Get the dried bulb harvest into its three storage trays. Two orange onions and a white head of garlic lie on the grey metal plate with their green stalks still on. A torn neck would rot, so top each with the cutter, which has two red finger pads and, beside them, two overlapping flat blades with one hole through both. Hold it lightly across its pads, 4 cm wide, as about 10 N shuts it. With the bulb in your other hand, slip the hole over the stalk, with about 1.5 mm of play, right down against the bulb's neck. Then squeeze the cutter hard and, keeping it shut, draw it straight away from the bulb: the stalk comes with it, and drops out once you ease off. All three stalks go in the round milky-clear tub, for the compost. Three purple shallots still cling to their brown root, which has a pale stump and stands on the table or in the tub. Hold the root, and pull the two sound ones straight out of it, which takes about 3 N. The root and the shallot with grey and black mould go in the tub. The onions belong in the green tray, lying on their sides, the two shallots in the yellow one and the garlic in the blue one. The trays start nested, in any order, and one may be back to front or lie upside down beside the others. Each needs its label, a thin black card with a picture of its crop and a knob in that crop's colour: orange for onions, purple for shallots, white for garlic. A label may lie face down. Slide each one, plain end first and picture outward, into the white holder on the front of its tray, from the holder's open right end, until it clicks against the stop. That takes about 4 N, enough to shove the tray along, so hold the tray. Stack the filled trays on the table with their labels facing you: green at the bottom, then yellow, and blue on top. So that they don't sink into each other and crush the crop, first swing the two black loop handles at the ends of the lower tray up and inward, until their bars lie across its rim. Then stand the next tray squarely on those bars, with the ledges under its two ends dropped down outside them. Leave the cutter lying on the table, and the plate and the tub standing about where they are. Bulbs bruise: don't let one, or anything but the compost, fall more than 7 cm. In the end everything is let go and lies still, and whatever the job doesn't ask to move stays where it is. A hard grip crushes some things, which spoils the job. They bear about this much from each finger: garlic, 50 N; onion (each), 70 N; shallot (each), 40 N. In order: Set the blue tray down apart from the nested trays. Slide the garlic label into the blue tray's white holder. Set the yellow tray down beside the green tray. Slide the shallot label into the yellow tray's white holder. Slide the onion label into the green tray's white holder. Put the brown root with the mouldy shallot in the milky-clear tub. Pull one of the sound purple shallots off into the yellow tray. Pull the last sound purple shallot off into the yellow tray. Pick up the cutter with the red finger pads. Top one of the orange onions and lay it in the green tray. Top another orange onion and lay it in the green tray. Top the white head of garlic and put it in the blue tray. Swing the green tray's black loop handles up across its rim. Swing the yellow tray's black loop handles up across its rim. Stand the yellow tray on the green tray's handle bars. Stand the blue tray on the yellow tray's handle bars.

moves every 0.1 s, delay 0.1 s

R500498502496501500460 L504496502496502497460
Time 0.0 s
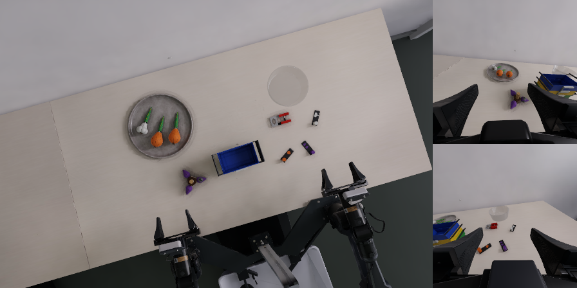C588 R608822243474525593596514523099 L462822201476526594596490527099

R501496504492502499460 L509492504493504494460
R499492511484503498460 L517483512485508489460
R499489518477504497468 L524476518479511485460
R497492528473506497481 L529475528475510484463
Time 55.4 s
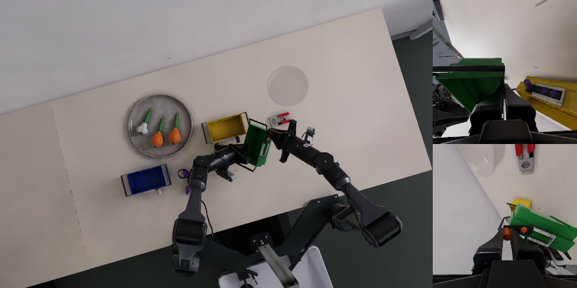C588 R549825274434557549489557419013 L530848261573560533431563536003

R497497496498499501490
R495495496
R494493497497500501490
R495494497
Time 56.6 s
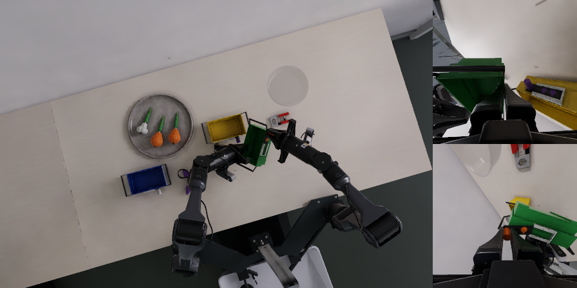C588 R548824274435559547484550415013 L530848261573560534432563536003

R505509497483509508490
R504508496485507507490
R503506496488505505490
R502504496492503503490
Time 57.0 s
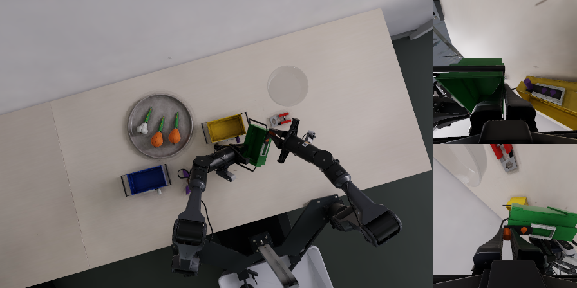C588 R550826274435561544472535411013 L530848261573560534432563536003

R501503497495501502490
R501503497495499501490
R500504496494497501490
R499506490493497502490
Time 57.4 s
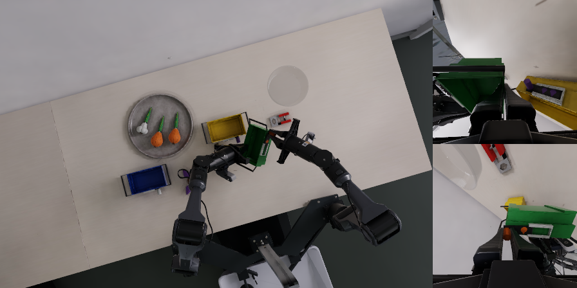C588 R550827273434563541472531409013 L530848261573560534432563536003

R497508484493496501490
R498508484495497501490
R498508483496498501490
R499507486496499500490
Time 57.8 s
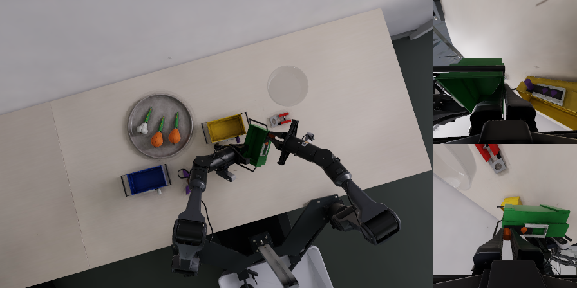C588 R549829270433564537474527407013 L530848261573560533432564536003

R500504490
R499506486496498500490 L498496505500497499498
R497508479495496501490 L497493510501495498498
R495510473494494501490 L496490513501494497498
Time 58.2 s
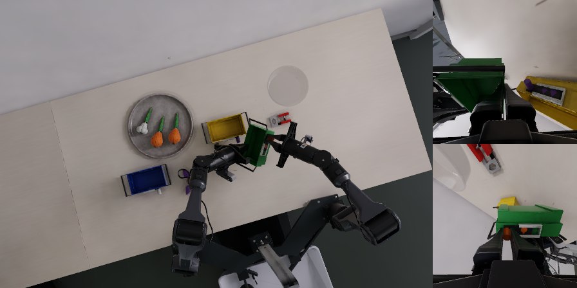C588 R548829268432564536475525407013 L530848261573560534432563536003

R493512469492493501490 L496487516501492497498
R491513464491492501490 L494485519501490496498
R489515458490490501490 L493483522501489495498
R489514460491489500490 L493483522501489495498
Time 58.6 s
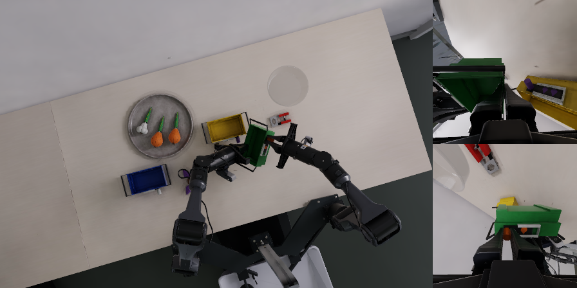C588 R548829268432564537473525407013 L530848261573560534432562538003

R489513461492487500490 L493483521500489495498
R494510473494492500490 L496488514500492496498
R497508480495495500490 L498492509499494497498
R498507484496496500490 L499494507499496498498
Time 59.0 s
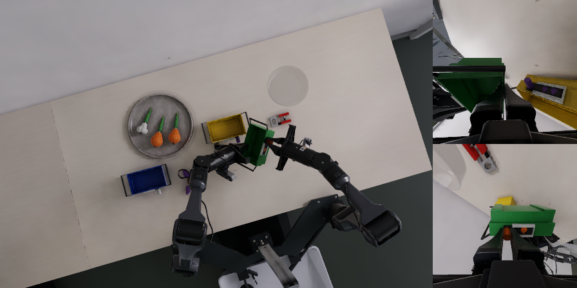C588 R548830266432564535476525406013 L530848261573559535431563537003

R498506485496497500490 L500494506499496498498
R500505488496498500490 L500495504499497498498
R501504491497499500490 L501497502
R501503493 L501498500499499499498
R502502495498500500490 L501499499
R503501498499501500490 L502500497498500499498
R504500500499502500490 L502502496498501500498
R504501500 L501501496
R504501500 L501501497
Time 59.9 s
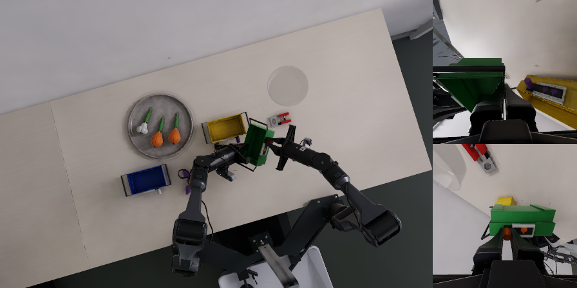C588 R548830266432564535476525406013 L531848261573559534431563536003

R503500499 L501501497
R503500499 L501500498
R503500499 L501501498
R502500499 L501500498
R502500499 L501500498
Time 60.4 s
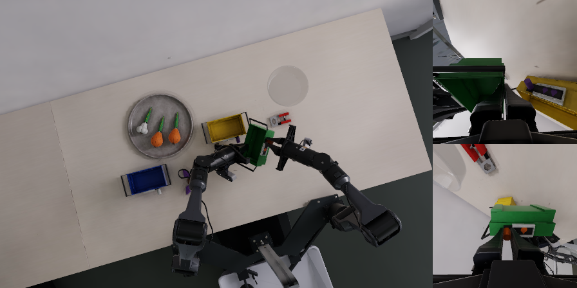C588 R548830266432565535475525406013 L531848261573560534431563536003

R502500499
R502500499
hold
hold
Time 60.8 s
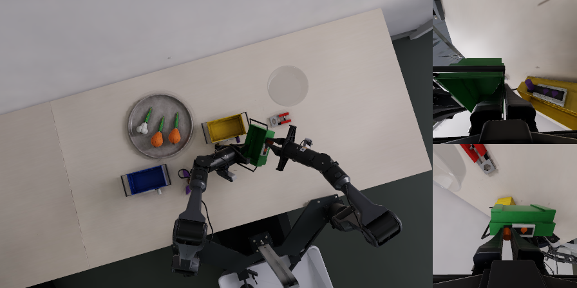C588 R548830266432565535475524406013 L531848261573559533432564536003

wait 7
R500500500501500500514
R500500500501500500514
R500500500500500500510
hold
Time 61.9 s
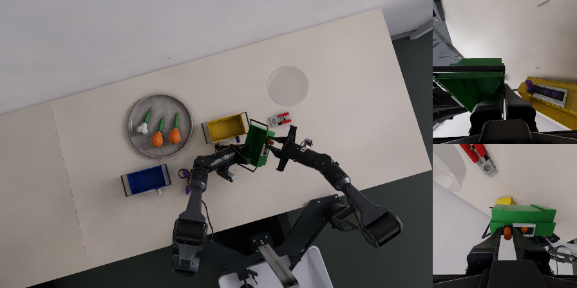C588 R548830265432564535475525406025 L531848260573560533432564536003

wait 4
R503498498
R506495496
R515486491
R523480487
R523480485 L501500498502503502498
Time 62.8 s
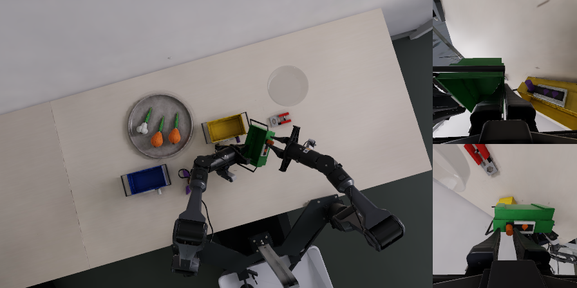C588 R552825264432564537474526407025 L531848260573560533432564536003

R521483486 L501500496503507505498
R513492490 L501503490507515510498
R506498493 L502504486509522515498
R502501496 L500505484511527519498
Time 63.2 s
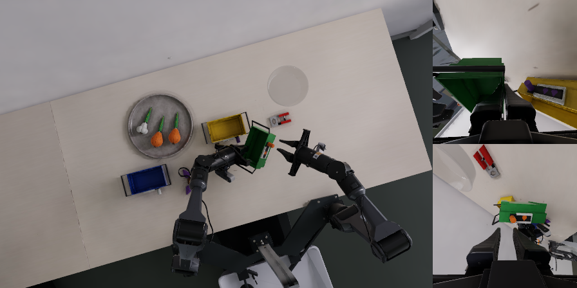C588 R557821262432564536474526407025 L531850258571565528431555548003

R501502497 L497505483512529521498
R500501497 L491506485512529522498
R500501497 L487506488512529523498
R500501497 L482505493512528524498
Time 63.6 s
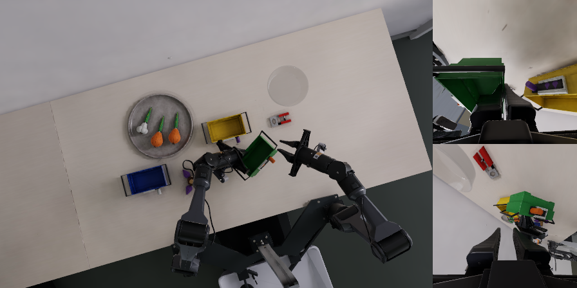C588 R558821261432564536474525407025 L529852254561578515441532574003

L479504496512527524498
L476504501512525524498
L474503504512524524498
L478509505510518519498
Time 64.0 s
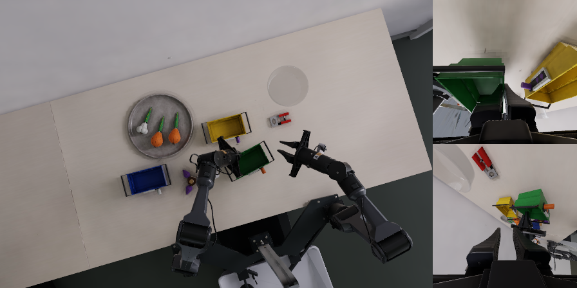C588 R558821261432564535475525406025 L521854253543590509461509592003

L484514505507513514498
L491516504505507507498
L496519504503503504498
L498517503
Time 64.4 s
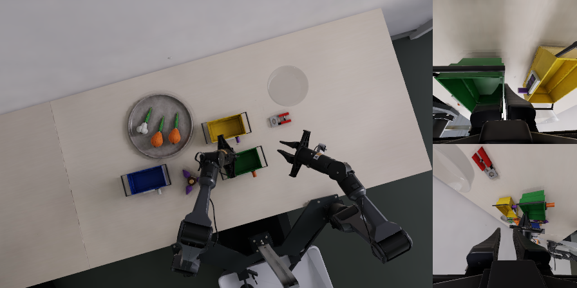C588 R558821261432564535475525406025 L518857254535593510471501596003

L498514501
L499510500
L499507500
L499506500500500501520
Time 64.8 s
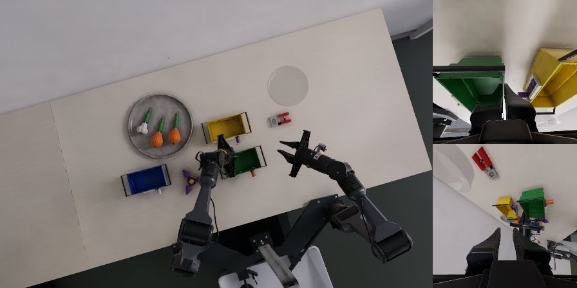C588 R558821261432564535475525406025 L518859254534593510471500596003

L499506500500500501520
L499506500500500501513
L499505500
L499505499
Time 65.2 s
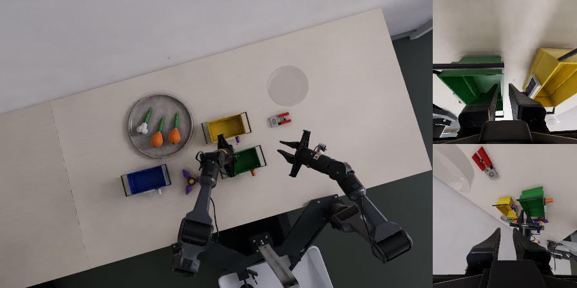C588 R558821261432564535475525406025 L518859254534593511471499596021

L499504499
L499503499
hold
hold
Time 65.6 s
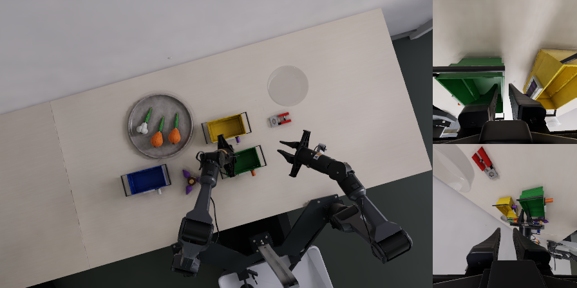C588 R558821261432564535475525406025 L518860254534594510471500596021

L497495500
L495491500
L490478498
L487465497
L481457497504506502514
L478455498508512503514
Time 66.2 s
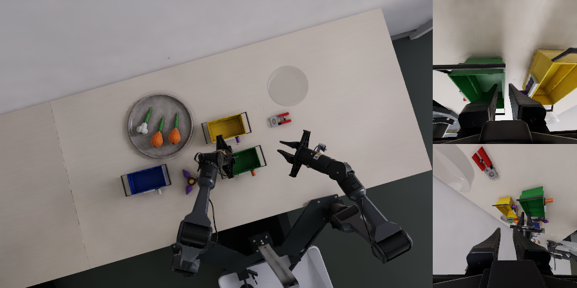C588 R558821261432564535475525406025 L515853253533594510473499596028

L475462499512522507507
L474469498515530510500
L472476496515535512500
L471481493515537513500
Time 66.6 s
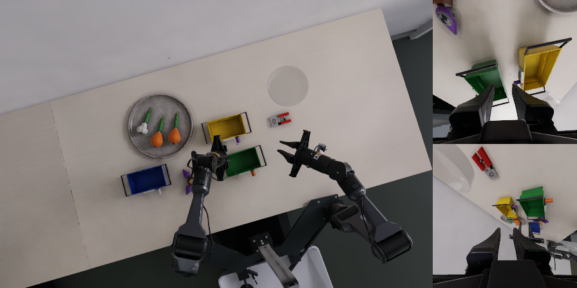C588 R558821261432564535475525406025 L508843253529595515502484599035

L470485490513538514500
L470487488511538515500
L469490486510538515500
L469493484508538516500
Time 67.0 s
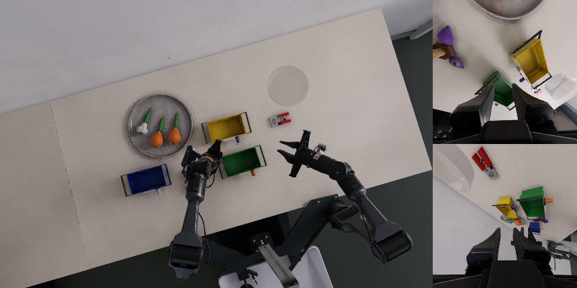C588 R558821261432564535475525406025 L499840249522596516546475585035

L469496482506539515500
L469498480504539515500
L469501477502540515500
L470503475501540515500
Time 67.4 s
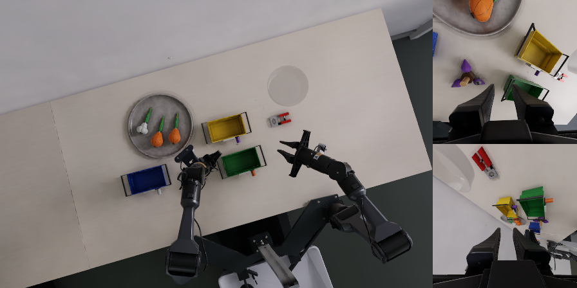C588 R558821261432564535475525406025 L490840243513598513581481555035

L470506472499540514500
L471508471497540513500
L473512470495538511500
L475515470493535510500
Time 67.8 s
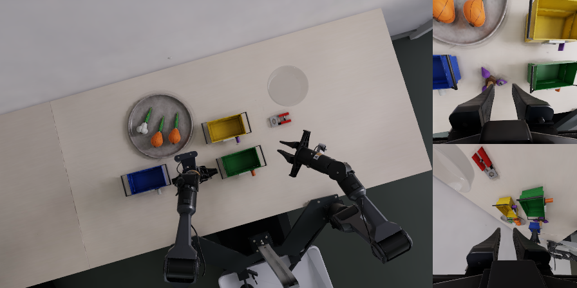C588 R558821261432564535475525406025 L482844234504600506599495514035

L481515477495525506500
L487513486497516504500
L492506494499507502500
L495501500
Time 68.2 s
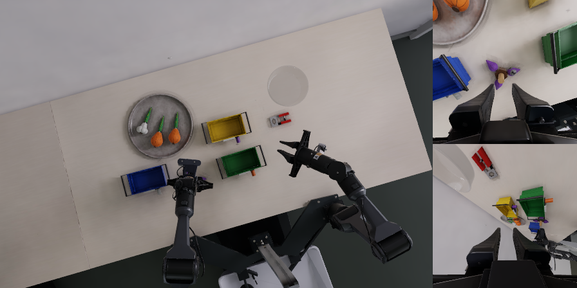C588 R558821261432564535475525406025 L478849226500600499600500490035

L496499502
L496499501
L497499501
L497499501
L497499501
L498499501
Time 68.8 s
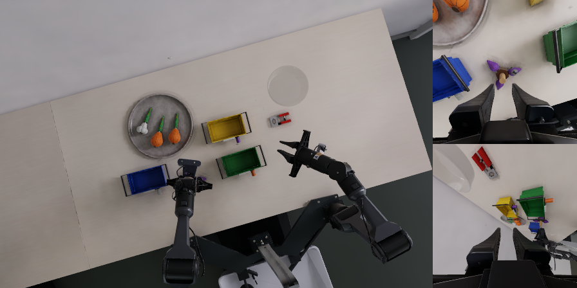C588 R558821261432564535475525406025 L477849227500600499600500490035

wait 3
L500502501
R500500501 L500506501
L500513500501501500500
L500521499
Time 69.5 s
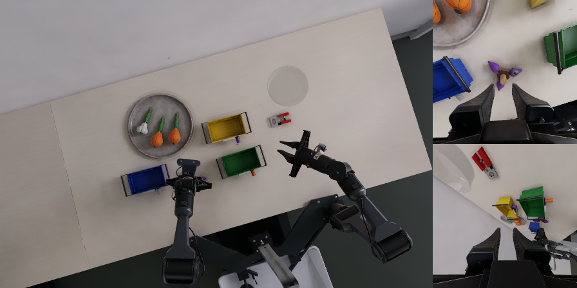C588 R558821261432564535475525406025 L476850227500600501600501490035

L500525499
L500526500
L501523500
L501520500
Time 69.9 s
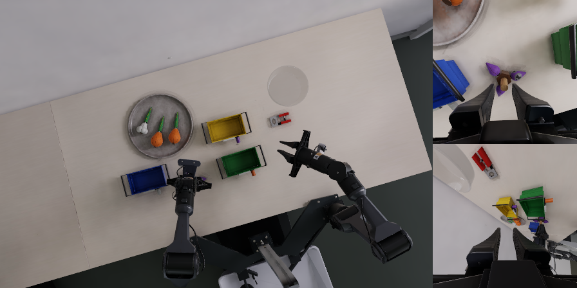C588 R558821261432564535475525406025 L476858227499600501599501489035

L501514499
L502510499
L502507498
L502505498
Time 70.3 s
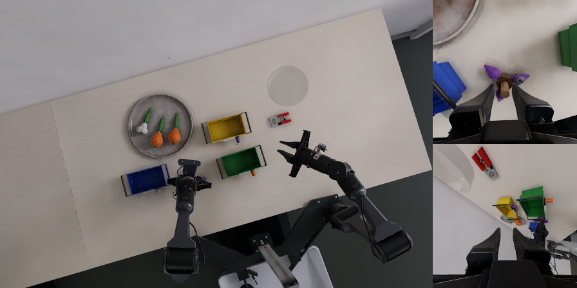C588 R558821261432564535475525406025 L476861227499600501599501489035

L502504498
L502503498
L502503498498501499465
L501502498499500499465
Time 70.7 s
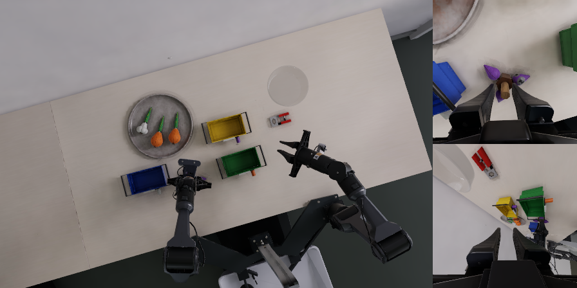C588 R558821261432564535475525406025 L476862227499600501599501489020

L501501499499500499480
L501501499499500500486
L501501499499500500486
L501501499499499499486
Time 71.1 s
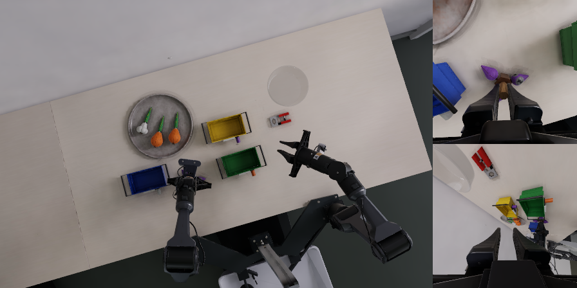C588 R558821261432564535475525406025 L476862227499600501599501488015

hold
hold
L500494500
L500488501
L501480501501495499490
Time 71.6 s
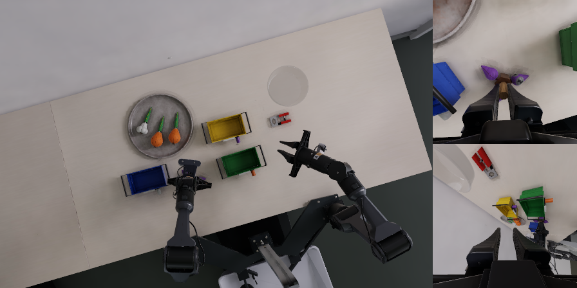C588 R558821261432564535475525406025 L476861226500600499599500489015

L502472503503489498490
L504473505505478496490
L505478506506468494490
L506483506507462492490
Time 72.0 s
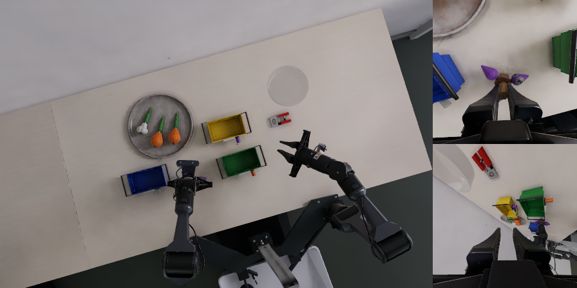C588 R558821261432564535475525406025 L478856226503600500600497503015

L506486506506459491490
L506487505505459491490
L505488506506459491490
L504487507506459490490
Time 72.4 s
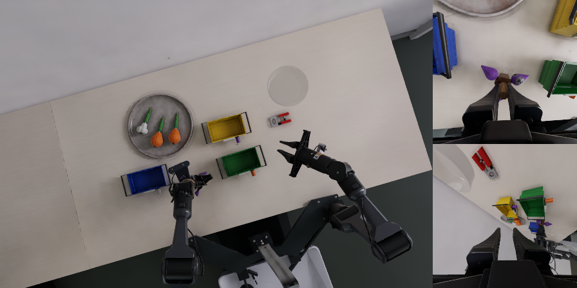C588 R558821261432564535475525406025 L480853227510599507586488550015

L504487507505458489490
L504486508504458488490
L503486507504459488490
R490501499500497500521 L502486507504459488490
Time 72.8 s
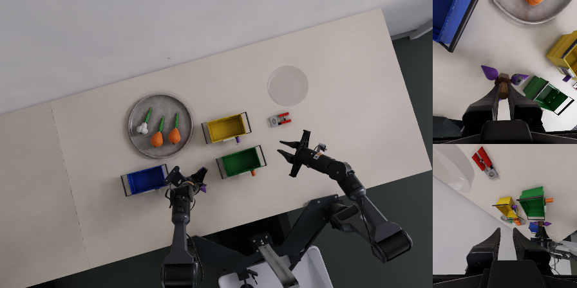C588 R558821261432564535475525406025 L482852228516598513557480579015

R480501498501493500521 L502486507503459488490
R459503494501487500509 L501486508503459487490
R442505490502481501500 L500485508503460486490
R432509485503478501500 L500485508503460485490
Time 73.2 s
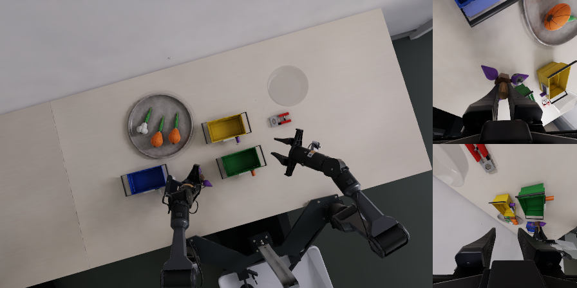C588 R547823260429565527486524404046 L484849229521595523508475596015

R429512480503477501500 L499485507502460485490
R430515475503477501500 L499485507502461485490
R432516471503478501500 L498485507501461485490
R435519465503479501500 L498487506502469487490
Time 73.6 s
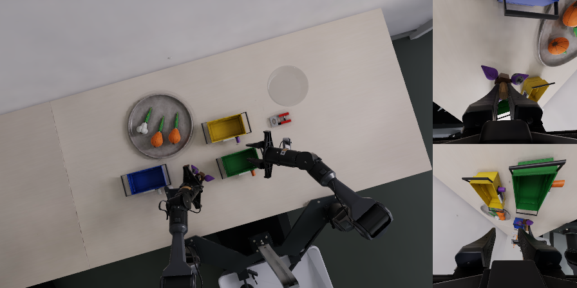C588 R524828254424564509510526404046 L484846230524592532462479590015

R437520461503479501500 L497488506502476490490
R443522461503481501500 L497490505503486495490
R448522462503483501500 L497491504503492498490
R462517472502489501500 L497492503503496500490
